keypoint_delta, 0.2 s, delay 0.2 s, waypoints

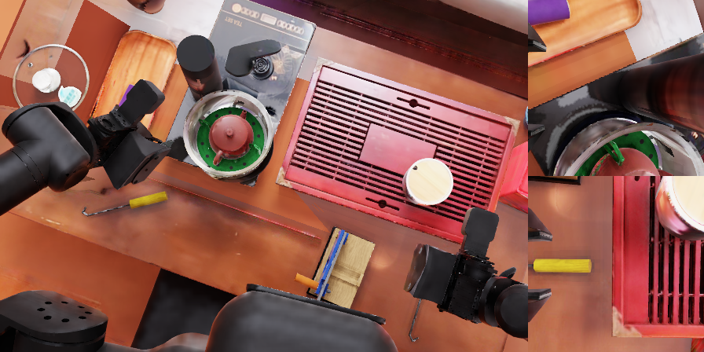R 332 1164 -4, 4 99 10, 95 -1 -31, 45. L -218 1173 276, 33 88 33, 68 2 -73, 71. Camera 1252, 0 99 16, 100 0 0

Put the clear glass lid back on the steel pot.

R501500499503500500495501503 L347527548468462643402465526
